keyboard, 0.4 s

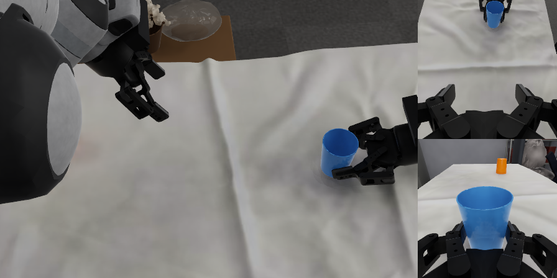R 237 903 658, -95 31 -3, -3 0 100, 53. L -78 724 656, 55 84 6, 11 0 -99, 85. Camera 946, 0 79 62, 100 0 0

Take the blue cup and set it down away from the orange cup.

R> d2 f11 s1 x40 L> x1
